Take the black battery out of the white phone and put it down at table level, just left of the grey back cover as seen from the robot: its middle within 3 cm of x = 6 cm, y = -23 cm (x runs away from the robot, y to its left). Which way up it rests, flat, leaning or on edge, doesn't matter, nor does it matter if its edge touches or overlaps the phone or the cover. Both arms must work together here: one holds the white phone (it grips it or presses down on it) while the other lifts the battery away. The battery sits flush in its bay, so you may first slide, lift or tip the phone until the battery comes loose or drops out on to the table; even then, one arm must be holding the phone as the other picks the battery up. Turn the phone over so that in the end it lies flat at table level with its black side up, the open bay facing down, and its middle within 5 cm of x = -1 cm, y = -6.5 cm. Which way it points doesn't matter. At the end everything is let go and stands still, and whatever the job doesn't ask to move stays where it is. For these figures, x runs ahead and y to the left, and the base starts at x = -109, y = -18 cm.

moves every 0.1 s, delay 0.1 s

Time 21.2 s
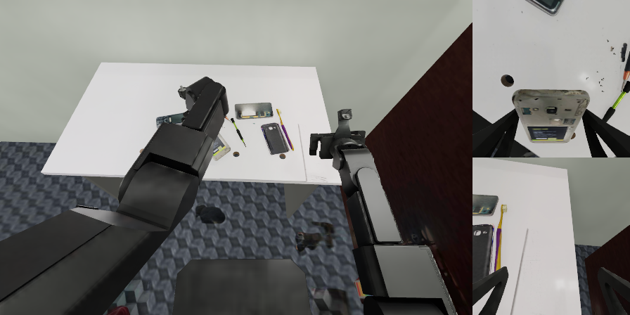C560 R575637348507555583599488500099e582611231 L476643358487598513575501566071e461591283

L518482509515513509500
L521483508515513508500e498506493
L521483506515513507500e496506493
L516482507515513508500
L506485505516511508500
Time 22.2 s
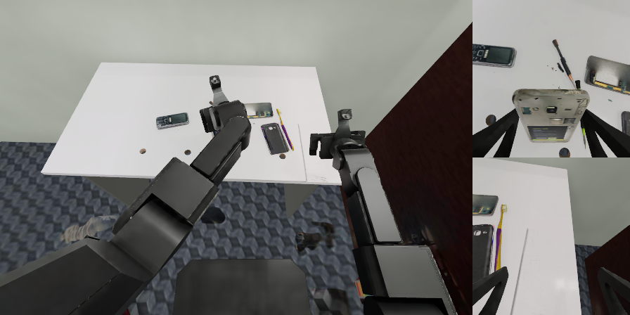C560 R575637348507555583599488500099e582611231 L489632363479570568595500530071e457601270

L508494497515512503500
L508495496516512502500
L504496495516511502500
L503497495516510501500
L503498494517509501500
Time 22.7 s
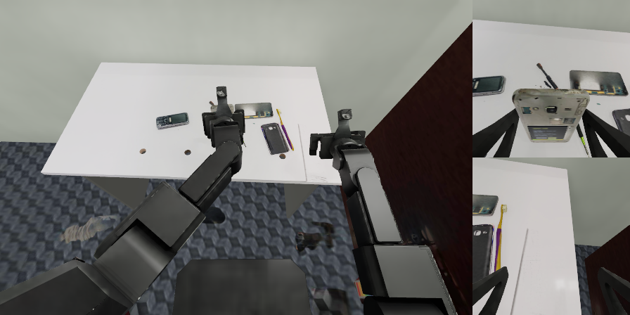C560 R575637348507555583599488500099e582611231 L492630361492546588600500509071e450605261

L502499492517509501500
L500503490516507500500
L497503490515504500500
L498504493510502500500
L497506494507500500500
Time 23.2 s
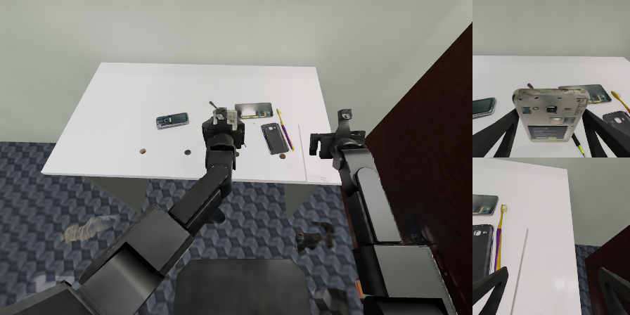C560 R575637348507555583599488500099e582611231 L494630357503519598600500497071e446608253

L495505496508499500500
L495507495508499500500
L497508494507499500500
L497508495504499500500
L499506498
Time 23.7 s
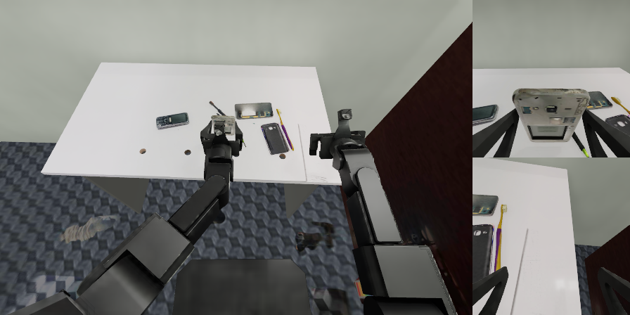C560 R575637348507555583599488500099e582611231 L492631354503504600600502497071e446609249

hold
hold
hold
L502499501
L502499501
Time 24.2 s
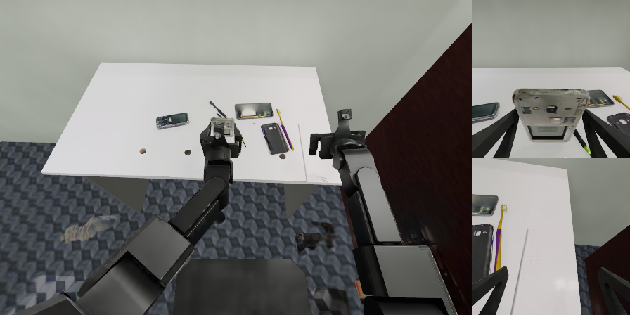C560 R575637348507555583599488500099e582611231 L492632354502505600600501498071e447610249

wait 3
L505500495 B506500504
L509500491500501500500 B510501507
L513500487500502500500 B515502509
L513498486501503500500 B518502511
L516495487502503500500 B519503512
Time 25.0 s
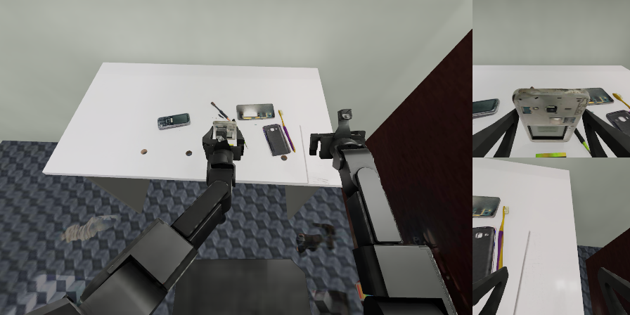C560 R569639352507555583599488500099e577612235 L489635354502506600600500497071e443612250

L517494487502503500500 B520504512
L517494487501503499500 B519504511
L516495486501503500500 B519504511
L516494486501503500500 B519504511
L517495486501503499500 B519504512
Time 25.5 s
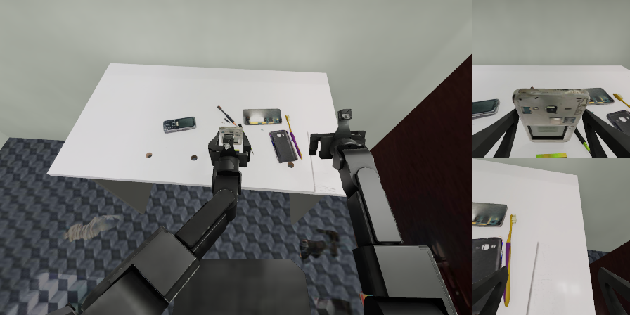C560 R573634349507555583599488500099e580608232 L498630347505506600600501495071e448608244

L517494486502503499500 B519504512
L516495486502503500500 B519504512
L511495490 B514503508
L507495494 B510502505
L505494497 B505502502
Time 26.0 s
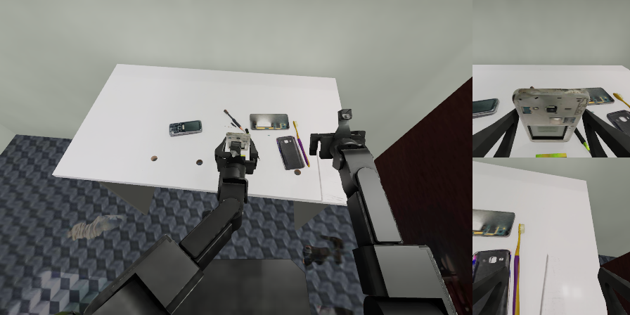C561 R572629349507555583599488500099e579602231 L501625343508506599600500492071e448603241

L505494498
L505495498
L503496498
L502498498
hold
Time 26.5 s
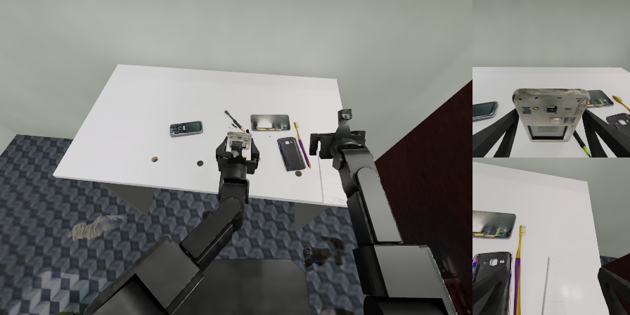C561 R572629348507555583599488499099e579602231 L503624341509505599600500491071e447603241

R487502498498492499500 L489501502502500500509
R474504496495485497500 L478502505504500500500
R469504495494482496500 L469505507504499500500
R468501496495481496500 L458508509505498501500
R468500496495481496500 L458509509505498501500
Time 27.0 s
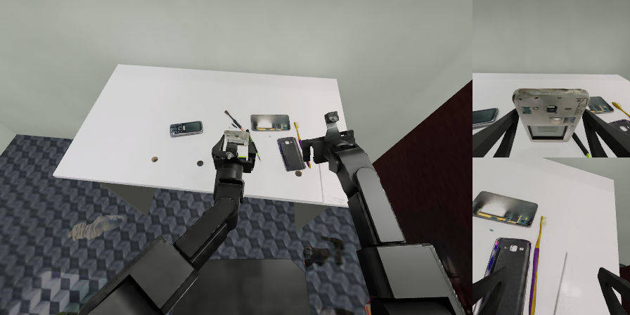C561 R561633345491563577596485523099e583601233 L497622342511495599599498489072e444603241

R469498498496481496500 L461511509503498502500
R468496500497481497495 L462511508503498502500
R468498499496481497495 L463512507503498501500
R469501498495482496495 L471520498495498502500
R470503499494482496500 L479525491487498504500
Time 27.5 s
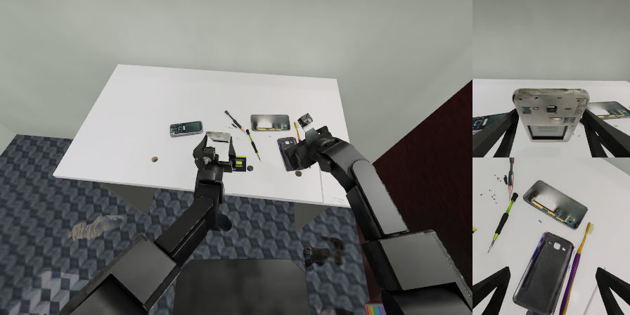C561 R544632343471570565582483555094e587598239 L485626344511492599599499489072e437602239

R470506497493482496500 L487519485485499503500
R472507497494482496500 L490517481485499502500
R471506497494482496500 L491520480485500503500
R472507497493482495500 L492521481484500503500
R471506498494482496495 L492521484484500503500
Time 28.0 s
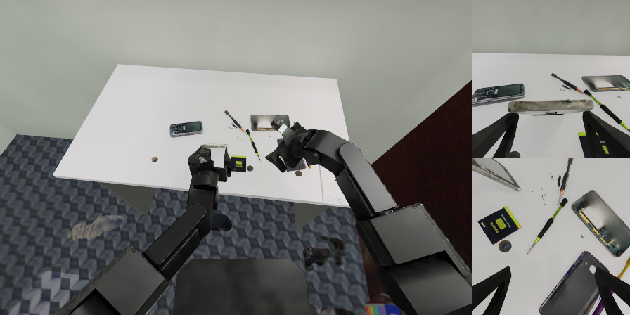C561 R528635339457579544558486580093e587595252 L483634337509519598600499491072e433602235

R469507498494482497495 L492520485485501503500
R469508496493482496495 L493520487486501503500
R465507495493482496500 L492521488486500503500e495499495
R464505496493482497500 L493523490485500502500e498500497
R467506496493482497500 L493522492485499502500
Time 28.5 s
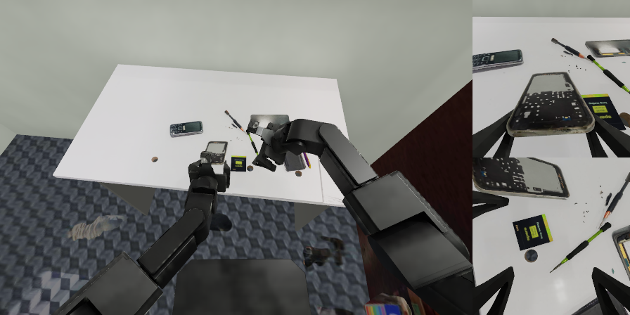C561 R513637337452585521528492596086e583590266 L482644330509545589599500490072e431601233

R480505499495489498500 L492512497491499501500
R484506499496491498500 L493508501495499501500
R484509496495489498500 L494509501494499501500
R481508498495489497500 L494510500494499501500
R487503501498494498500 L493506503496499501500
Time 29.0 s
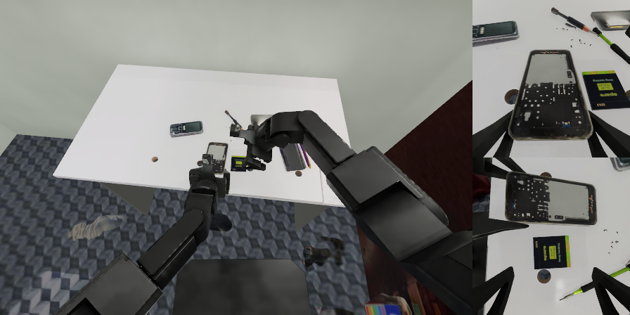C561 R504639335451587504507499600086e577586276 L482649328509556582599500490072e431601233

R495507501499498498500 L493505504497499501500
R500513499 L493504504497499501500
R500513499 L493504503497499501500
R497509500 L494504503497499501500
R496507501 L495503503
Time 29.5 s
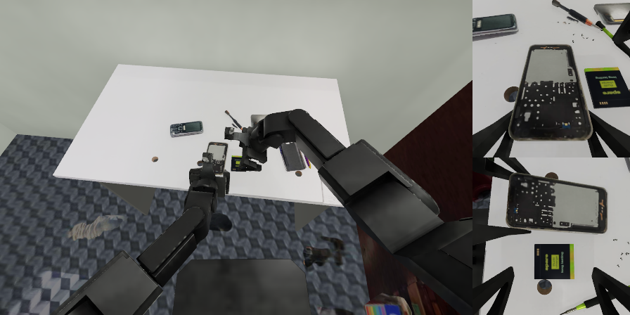C561 R503643335452588503506500600086e574584280 L482650328508560580599500490072e431601234

R496507501500498499500 L495503503498500501500
R498507501 L495503503497500501500
R498504502 L495502503
R498502501 L495502503
R498501501 L495502501
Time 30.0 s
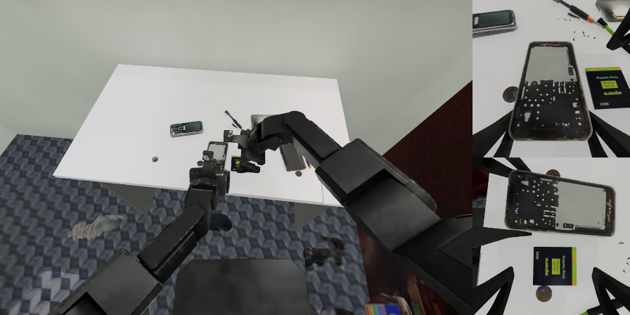C561 R502645334452588502505500600086e573584281 L482650328508561578600500490072e431601235

R498500502 L496502501
R499500502 L497501500
hold
hold
hold
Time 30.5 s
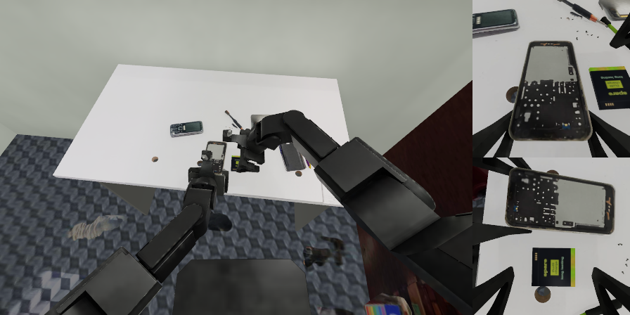C561 R502645335453588502504500600086e573583281 L480651328508562578600500490072e430601235

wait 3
R499507501500500500495 L500500500500500500506
R499512501500501500495
R500513500499501499494
R501508499
R501507500
R500506501
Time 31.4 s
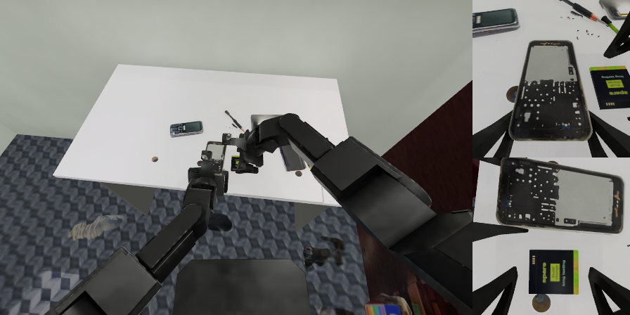C561 R501650335453588502504500600078e571583282 L480651328508562578600500490072e430601235

R501508500
R501506499
R501507499
R500507500
R501506500
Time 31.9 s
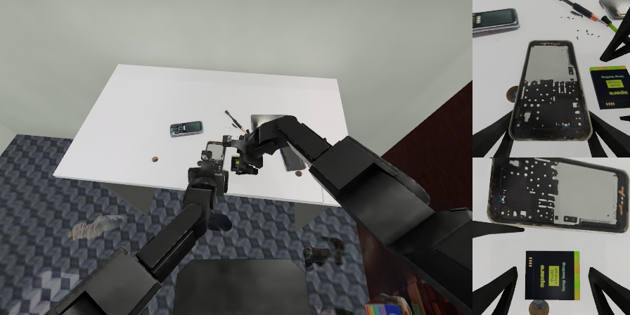C561 R501652335453588502504500600078e571582283 L480651328508562578600500490072e430601235

R501504499499500500495
R501504498499501500495
R502504498500501499492
R501504498500501499492
R501504498500501500492
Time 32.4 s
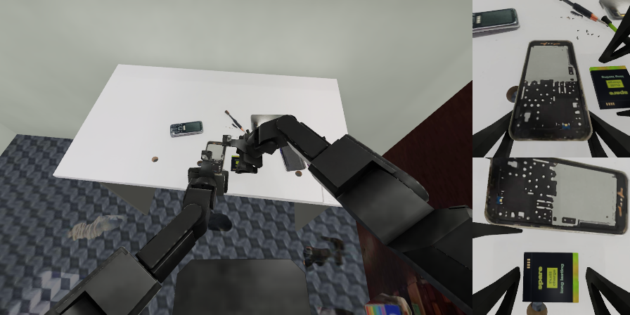C561 R501652336452588502504500600068e570581284 L480651328508562578600500490072e430601235

R502502499500501500492
R502502499500501500492
R502502498499500500492
R502502497499500500492
R502502497499501500495
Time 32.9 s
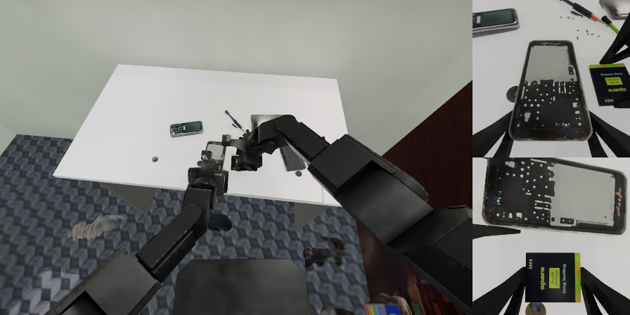C561 R501652336453588503504499600058e570582284 L480651328508562578600500490072e430601235

R502502498500501500495
R502502498500500500506
R500502497
R500502497
R500502497
R500502497
R499502497
R499502497
R500502498
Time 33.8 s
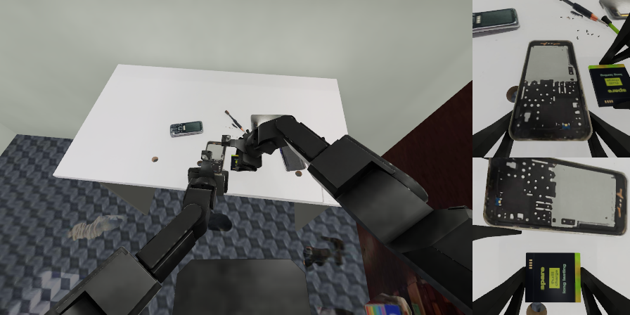C561 R500652336453588503504499600058e570582283 L480651328508562578600500490072e430601235

R501502498
R501501499
hold
R504489502
R508476505
R517473512500499502500
R523471525503498503500
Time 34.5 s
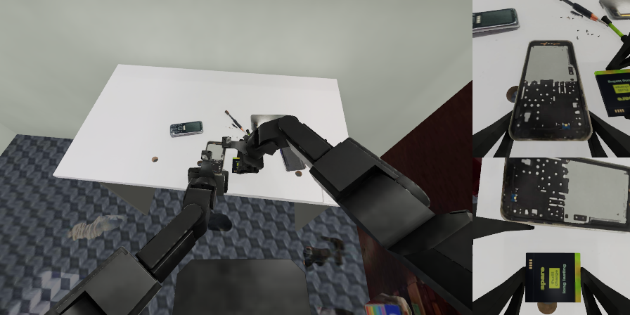C561 R503650332454589498502503600058e572582283 L480651328508562578600500490072e430601235

R528477531503498501500
R530478535504499500500
R532487532503499499500
R534495526501498498500
R534500524501498497500
